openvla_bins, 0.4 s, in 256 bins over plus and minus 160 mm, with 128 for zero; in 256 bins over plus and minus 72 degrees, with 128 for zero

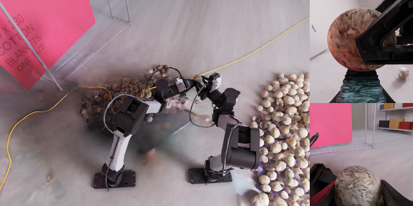R 216 -112 874, -58 -71 40, 82 -50 29, 44. L 202 -107 926, 93 -36 8, 37 92 -15, 23. Camera 929, -2 -55 -84

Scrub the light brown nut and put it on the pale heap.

163 118 137 129 127 125 0 123 130 126 128 128 128 0
